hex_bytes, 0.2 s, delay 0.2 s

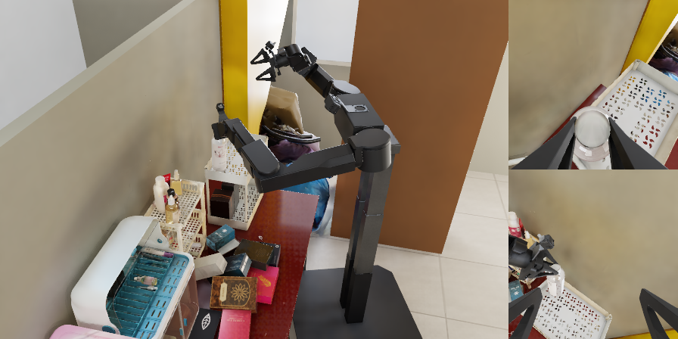R 7 748 1814, -93 36 -11, -22 -29 93, 99. L -147 978 1710, -36 56 74, 90 0 44, 31. Camera 1459, 0 56 83, 100 0 0

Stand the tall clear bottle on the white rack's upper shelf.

8008008008008008000227DB7FC819800800800CD2
